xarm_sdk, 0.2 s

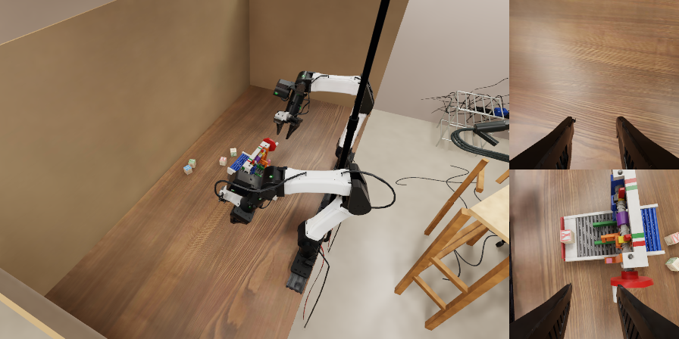R 270 -122 231, 11 50 -86, 99 -14 4, 44. L 260 328 202, 49 8 -87, 15 -99 0, 40. Camera -65 832 1046, 31 -62 -72, -90 -44 0
right.set_servo_cartesian([269.9, -121.6, 231.1, 177.3, -31.0, 83.1])
right.set_gripper_position(413)
left.set_servo_cartesian([259.9, 327.6, 202.5, -179.7, -30.0, 8.7])
left.set_gripper_position(369)

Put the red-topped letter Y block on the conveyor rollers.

right.set_servo_cartesian([263.5, -118.1, 240.3, 174.9, -33.5, 84.9])
left.set_gripper_position(375)
